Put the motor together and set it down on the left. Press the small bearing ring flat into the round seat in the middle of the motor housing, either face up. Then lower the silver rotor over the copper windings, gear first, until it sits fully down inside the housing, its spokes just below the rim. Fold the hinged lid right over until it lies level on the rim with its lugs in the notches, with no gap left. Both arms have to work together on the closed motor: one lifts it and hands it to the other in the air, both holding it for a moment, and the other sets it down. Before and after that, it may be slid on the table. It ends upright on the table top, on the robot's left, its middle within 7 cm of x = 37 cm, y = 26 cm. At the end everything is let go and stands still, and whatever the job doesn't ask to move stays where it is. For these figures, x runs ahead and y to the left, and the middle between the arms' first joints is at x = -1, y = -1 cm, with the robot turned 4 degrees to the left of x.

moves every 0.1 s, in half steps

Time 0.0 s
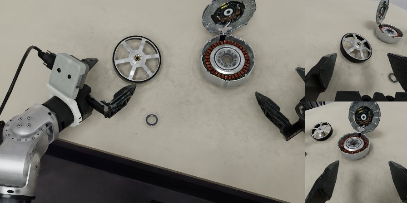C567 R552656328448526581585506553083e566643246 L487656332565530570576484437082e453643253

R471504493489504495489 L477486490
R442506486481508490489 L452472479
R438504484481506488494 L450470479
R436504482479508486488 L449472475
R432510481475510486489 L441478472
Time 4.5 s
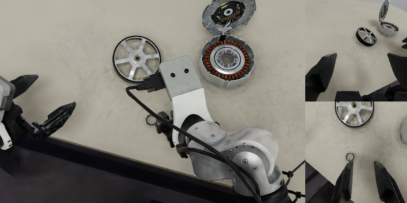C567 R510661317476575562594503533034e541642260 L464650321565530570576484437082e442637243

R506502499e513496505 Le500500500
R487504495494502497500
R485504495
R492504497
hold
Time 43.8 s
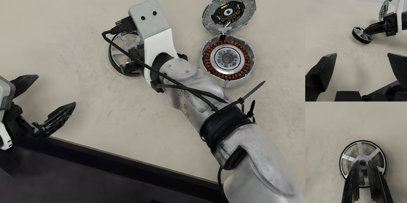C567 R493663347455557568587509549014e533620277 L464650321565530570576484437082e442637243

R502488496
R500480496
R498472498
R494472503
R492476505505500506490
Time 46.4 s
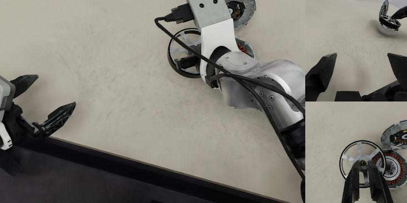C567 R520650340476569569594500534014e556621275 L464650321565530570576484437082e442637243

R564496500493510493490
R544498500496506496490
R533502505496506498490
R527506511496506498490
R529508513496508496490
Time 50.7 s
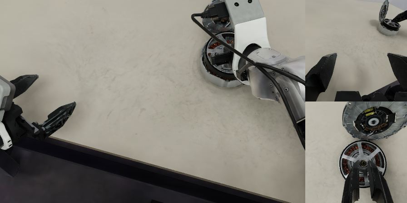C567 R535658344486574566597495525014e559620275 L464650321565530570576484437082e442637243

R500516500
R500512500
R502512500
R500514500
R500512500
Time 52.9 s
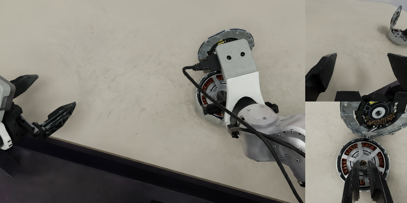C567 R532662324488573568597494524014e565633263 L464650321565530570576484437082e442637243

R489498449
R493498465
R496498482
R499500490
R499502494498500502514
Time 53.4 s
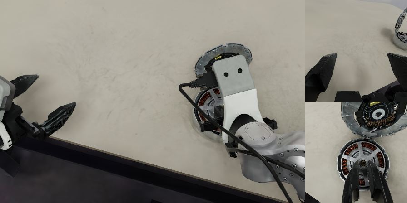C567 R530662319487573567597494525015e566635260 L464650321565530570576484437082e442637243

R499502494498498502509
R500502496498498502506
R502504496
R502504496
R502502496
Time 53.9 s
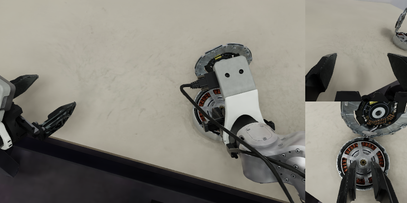C567 R530662319486573567597495525023e566635260 L464650321565530570576484437082e442637243

R500486498
R500470500
R499444508504500504493
R497424514509500509493
R498414516513500513490
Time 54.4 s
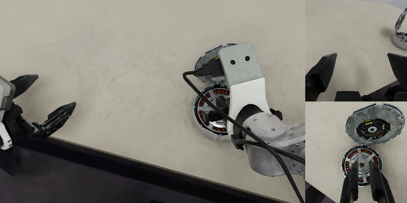C567 R530652320484570570597497525015e566632263 L464650321565530570576484437082e442637243

R498412518514500515493
R499444510507500509500
R500476504e493498509
Re492506503
hold
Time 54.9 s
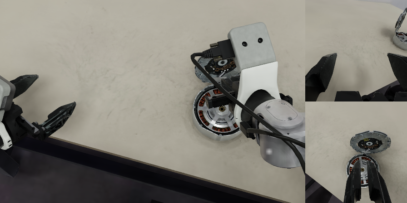C567 R529642322480566573597501526011e566630265 L464650321565530570576484437082e442637243

R504502502
hold
hold
hold
hold
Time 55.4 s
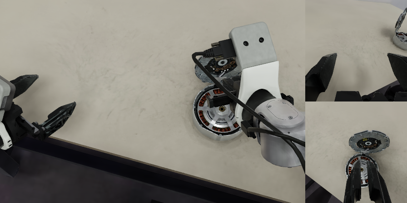C567 R530643322480566572597501525011e566629266 L464650321565530570576484437082e442637243

hold
R501490528496500498500
R501480556490500497500
R505476574483500496500
R509494551485502495500
R509510551485504495490
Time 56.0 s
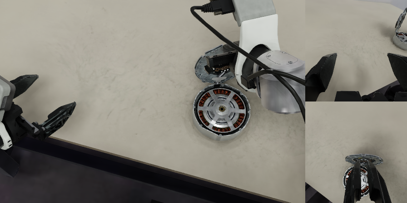C567 R530638333481571568597502525006e562619274 L464650321565530570576484437082e442637243

R502514562488502497490
R503508552491502495500
R506532546493504495500
R496548545
R501538526
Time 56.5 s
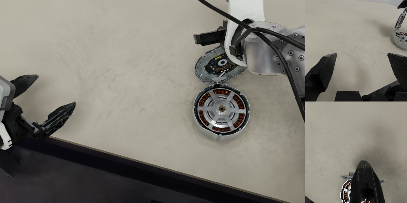C567 R528644343482576563597503525000e556613278 L464650321565530570576484437082e442637243

R508520501
R506504475
R505494467
R498490462
R498488460
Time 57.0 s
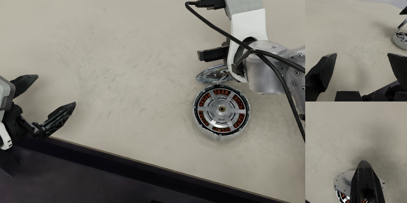C567 R530648338484576563597501523000e559619275 L464650321565530570576484437082e442637243

R498490458504498502514
R498492456504498502508
R498500454504496502515
R498504454504496502510
R498510456508490501523
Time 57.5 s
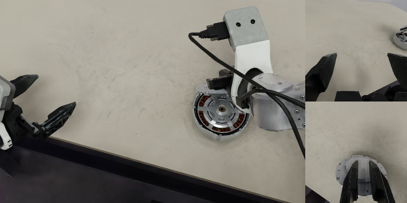C567 R531650327483576563597501524022e563627269 L464650321565530570576484437082e442637243

R498512458510482503517
R500504476510486501509
R500504482510486501518
R498510482508486501518
R502512480508486501510
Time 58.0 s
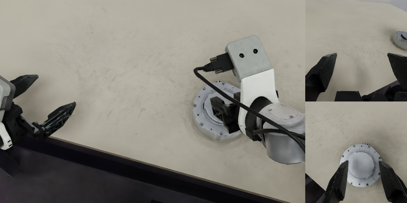C567 R531654320474573564594503535051e568631262 L464650321565530570576484437082e442637243

R501506486508488501500
R497508492508488501520
R496510496508486501520
R496512496508484501511
R498512496508484501500
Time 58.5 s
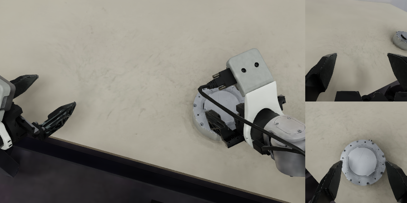C567 R531656318468570564590502543071e571632258 L464650321565530570576484437082e442637243

R496512496508484501500
R496508498506488501500
R498504500504494500500
hold
hold
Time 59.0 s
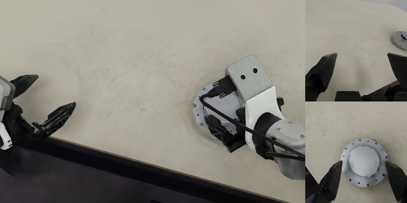C567 R530658318463568563587502549071e573631256 L464650321565530570576484437082e442637243

hold
hold
hold
hold
R500510502
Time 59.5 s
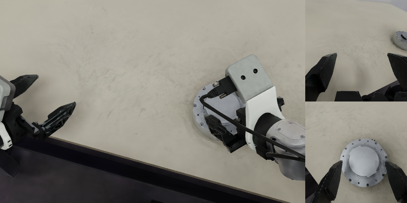C567 R530658318463567564587501549071e573631256 L464650321565530570576484437082e442637243

R501522506
R503522508
R501518506
R498512502
R498512500
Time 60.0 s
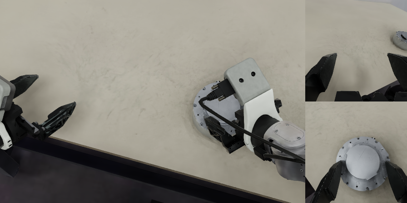C567 R531662319463567564587501549071e573632256 L464650321565530570576484437082e442637243

R498508500
R498506500
R498506498498500502477
R500504498498500502477
R498504496498500500487
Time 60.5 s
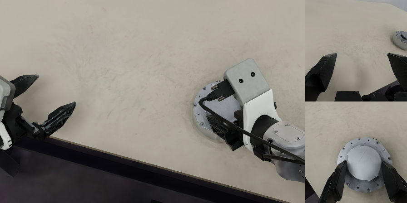C567 R530662319462566564587502550057e573632255 L464650321565530570576484437082e442637243

R502506498498500498492
R502506498498500500492
R500506498498500500492
R501504492
R500502484
R496502462
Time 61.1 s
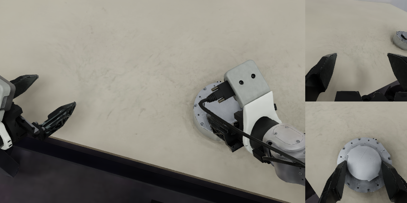C567 R531662318463566566587501549057e573633254 L464650321565530570576484437082e442637243

R495502446
R492500438
R490500437
R488500441
R489500447
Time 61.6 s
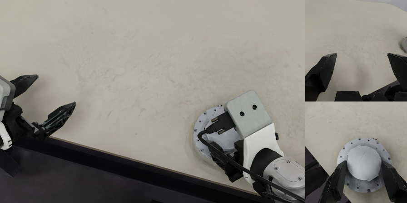C567 R530662307464566566588501548057e575635246 L464650321565530570576484437082e442637243

R492500455
R493500471
R494500477
R496502476
R495502474
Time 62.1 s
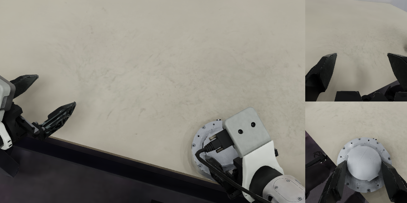C567 R529662301464566566588501548056e576635242 L464650321565530570576484437082e442637243

R496500476
R494500478
R494500477
R496502480
R497500486
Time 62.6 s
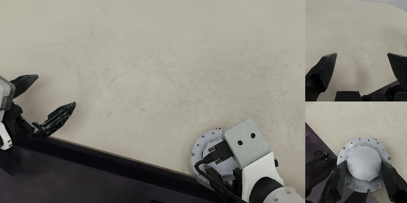C567 R529662298464566565588501548056e576636240 L464650321565530570576484437082e442637243

R497500492
R497502492
R497502492
R497502494
R498500496
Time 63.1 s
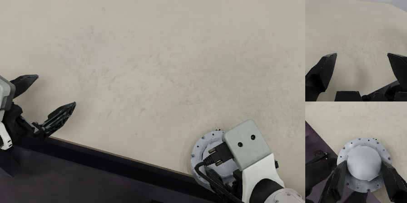C567 R529662297463566565588501548056e576636239 L464650321565530570576484437082e442637243

R498502496
R498500496
hold
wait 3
R498500500500500500518 L507500493513504509500
R498500500500500500518 L515500488528508515500
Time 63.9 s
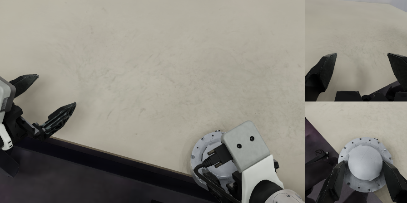C567 R528662296462567564587501550066e577635239 L465650320565528571576488436082e443638242

R500488502500500500512 L523500484536512523500
R504476504 L525498484539514524500
R502466502 L524498482539516524494
R500460504504502500500 L524500482539516524494
R502468496515496490500 L524504482539514524494
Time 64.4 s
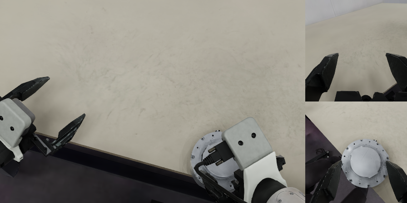C567 R528658295463568563586500550073e577634241 L469649317568518571568520430077e446640238

R505476489526490481500 L524504480539514524500
R509482487536486474500 L524504480537514525500
R507484489540486474500 L524504480537514525500
R505482489540486474495 L526506479537514525500
R501480490542484476495 L526506477536514523500
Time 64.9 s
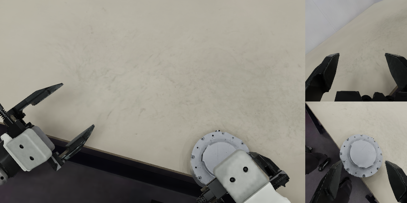C567 R531656292469559574577470556071e581629237 L474649313572511568555551434075e448642237

R496482484538482478495 L526506477536514523494
R487486473535482485500e520418556 L528504479536514523494
R489492465531484485500 L528502479538514522494
R494500458526484481500 L526502479538514522500
R496500462528484479495 L524502480538514522500
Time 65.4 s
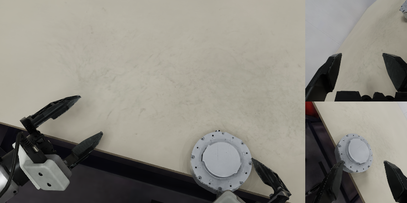C567 R532654288470544585562441552066e586614246 L479649309578505563538576448066e450644238

R495492468532482479495 L524504480536514523500
R495494472534482477495 L524504480536514523500
R498494480538482474500 L524504480536514523500
R501502486538482474500 L524504478536514523500
R501506488538482474500 L524506478536514523500
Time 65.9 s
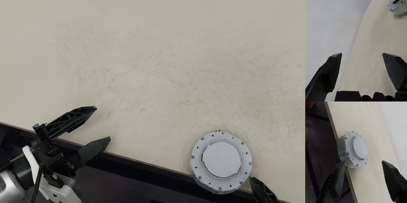C567 R532655283467529590542419542061e585618246 L484649306583501556518594470066e453645242

R499510488536482474500 L524506478536514523500
R497514488536482474500 L524506478536514523500
R499520490536482474500 L522508478534514523500e500500504
R499526490536482474500 L524508476535516525500
R499528492534482475500 L519510484522512518500
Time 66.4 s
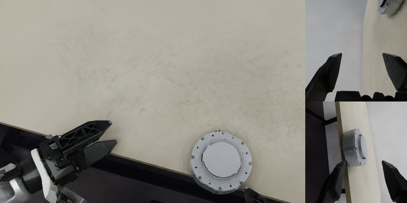C567 R533660281460514591520405523061e583624246 L488649302588501548501600497066e455646244

R497524494530484479500 L513510489507506507500
R498518496524486482500e493520487 L506504495e483494488
R494516499519488486495e494516484 L506500495e479492486
R492510503519490488495 L508496497
R491508507517490490500 L512494497501502494500
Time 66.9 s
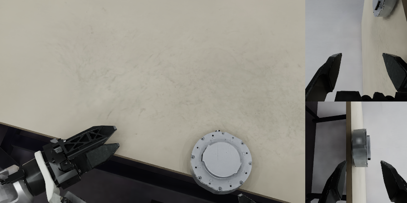C567 R533665281455506589505401509057e581628245 L489650302588502547498600499066e453645243

R492512503515490490500 L504496498
R492510503515490492500 Le475488490
R494504501512492495500 Le475488490
R494500497506494499500e499504492
R494498497e501502490
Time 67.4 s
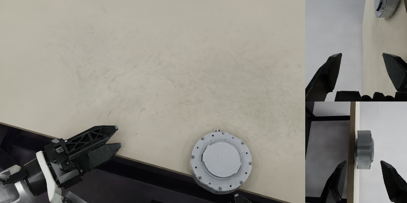C567 R532667282452502588500400502057e579630245 L489650301588501547499600499066e451644242

R494498497
R496496498
R496498496
R496498496
hold
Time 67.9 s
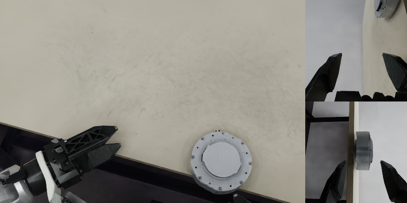C567 R532666282451500587500400501057e579630244 L489650301589501546499600499066e450643242

hold
hold
hold
R497500510
R492498519
R492498519
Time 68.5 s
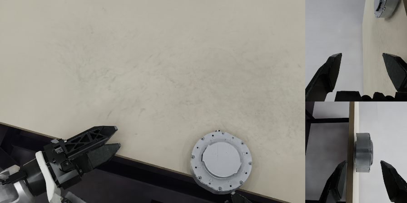C567 R531666283450501587500400501057e579630245 L489650301589502546499600499066e450643242

R494498519500502500494
R494498519500502500494
R494496521
R494496519
R494498517
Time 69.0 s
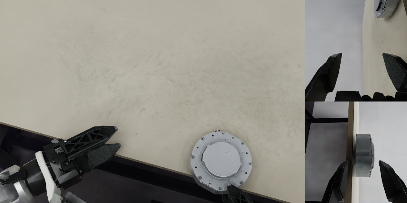C567 R530666286450501587500400501051e579630247 L489650301589502546499600499066e450643242

R492498517
R495498515
R499498512
R499498508
R499498506
R499498506
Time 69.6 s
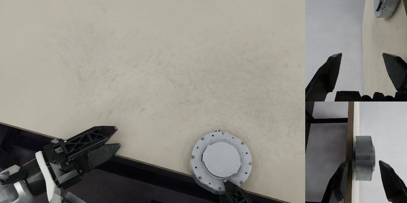C567 R529666288450501587500400502051e578630248 L489650301589502546499600499066e450643242

R501498506
R500498504
hold
hold
hold
R500498500500500500460
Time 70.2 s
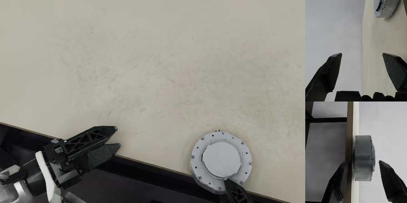C567 R529666288451501587500400501044e578631248 L489650301589502546499600499066e450643242

R500498500500500500460
R500500500500500502464
R500498500500500502474
R500498500500500502474
R500498500500500500473
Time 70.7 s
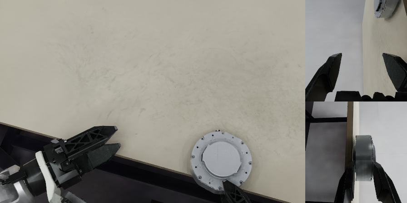C567 R529666288451501587500400501028e578630248 L489650301589502546499600499066e450643242

R500486500
R500474500
R490450505502488500490
R481428512506474503490
R460422522509464505490
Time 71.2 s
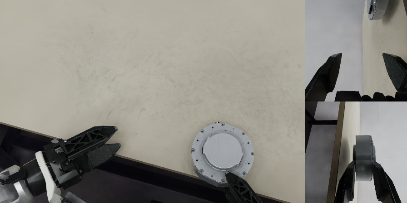C567 R528659291445504583497400503028e581624251 L489650301589502546499600499066e450643242

R444436524503458508490
R434456529501460506490
R441468530503464506490
R447478529504472504490
R468482523504484504490
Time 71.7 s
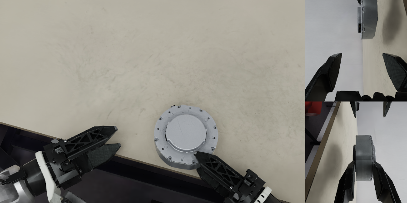C567 R516653296425505565498400505028e579616260 L489650301589502546499600499066e450643242

R476478524506488503490
R476478526506488503490
R472474527509486505490
R476476522507488505490
R482478522507492505490
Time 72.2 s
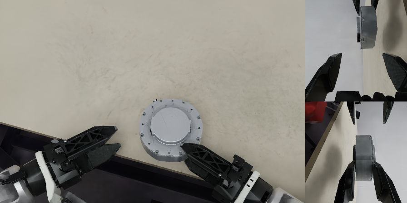C567 R512653298419505558497400506028e577615263 L489650301589502546499600499066e450643242

R484476522509494505490
R484474522509494505490
R482474522509492505490
R484474522509494505490
R490476517509496505490
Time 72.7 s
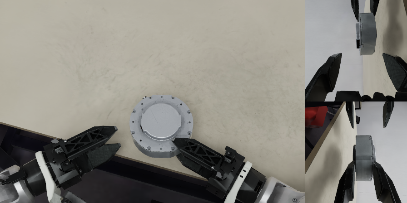C567 R509652300416505554497400506028e576615265 L489650301589502546499600499066e450643242

R496476517509500505490
R495476515509500505490
R495476515509500505490
R495476515509500505490
R495476515509500505490
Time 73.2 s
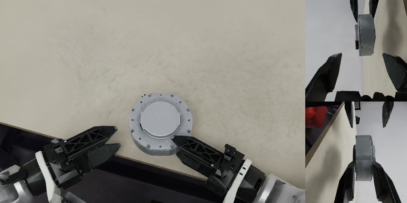C567 R509652301415505553497400505028e575614266 L489650301589502546499600499066e450643242

R497480510509502505490
R499486506504502504490
R498492504
hold
hold
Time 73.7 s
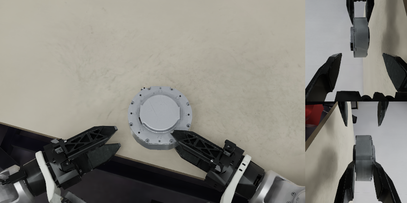C567 R508650302416502554499400502028e575614266 L489650301589502546499600499066e450643242

hold
L513500505500500500488
L523500510500500500488
L525498512500502500494
L523496512e495496507
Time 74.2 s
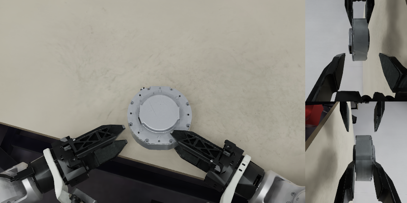C567 R508649302416502554500400502028e575614266 L492650303589502546498600498055e451644242

L521498510e492496503
L519498508
L519496508
L517496508
L517496510
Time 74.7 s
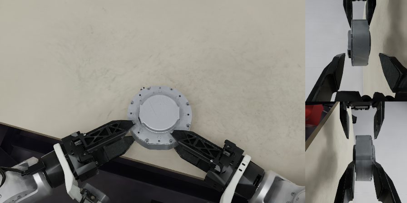C567 R508649302416502554499400502028e575614266 L495650304589502546499600498055e451644243

L515496509
L511496505
L506496501
L504496502502500500460
L502498502502500500460
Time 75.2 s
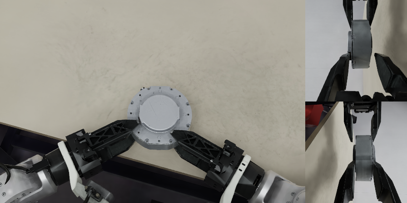C567 R508649302416502554499400502028e575614266 L496650305589502546499600499034e452644244

L502498502502500500460
L502500502500500500473
L502500502500500500473
L502500502500500500473
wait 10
R500500498500498500533
R500500498500498500533
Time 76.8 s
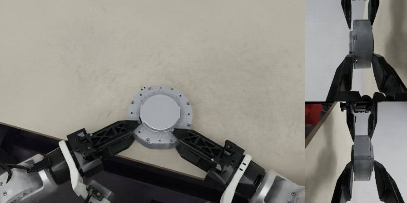C567 R508649302416500554500400501043e575614266 L497650305589503546498600498028e452644244

R500504498500498500527
R502510500498500496507 L500490498
R504512500 L500488500
R504512500 L500488500
R504510500 L500490500
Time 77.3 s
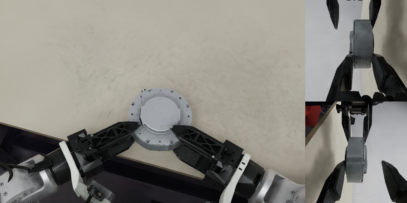C567 R508648302415500553501400501060e576614266 L497651305588504546497600498028e452644244

R523508488498502498505 L500490500
R542506476498502498505 L500492500
R553504465498500500508 L500496500
R550504459498498500506
R550504457498498500509 L470504503500484500490
